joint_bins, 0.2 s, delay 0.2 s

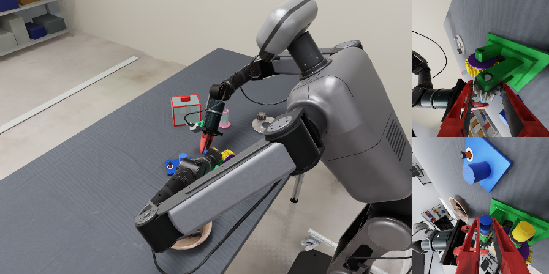R joints 18 153 -74 -6 -47 83, 372 23 92, -11 67 -73, -23 -73 -64, 19. L joints -3 130 -51 40 26 103, 305 53 92, 12 -83 -55, 16 56 -81, 42. Camera -140 808 906, 42 -66 -63, -84 -54 0

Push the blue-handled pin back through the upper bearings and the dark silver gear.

128 128 129 127 128 129 0 128 128 128 128 128 128 0
